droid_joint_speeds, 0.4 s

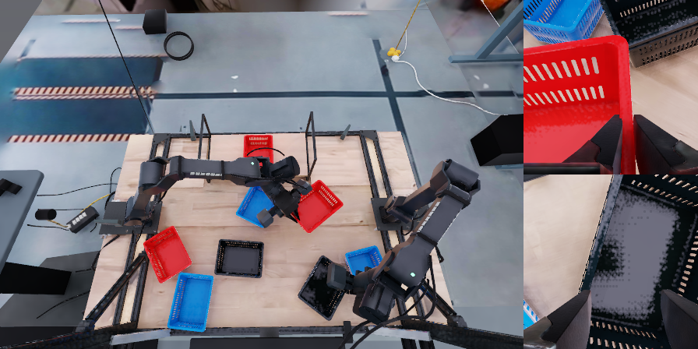R joints 52 91 68 -50 9 -22, -249 -228 125, -13 28 -95, 32 92 22, 34. L joints 6 123 101 -30 37 51, -47 -91 163, -54 -56 -63, -58 79 -20, 5. Camera -258 14 916, 44 0 -90, -1 -100 -1

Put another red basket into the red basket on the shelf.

[-0.23, -0.12, -0.13, 0.01, -0.27, -0.89, 0.57, 0.17, -0.47, -0.58, 0.27, -0.25, -0.32, 1.00]
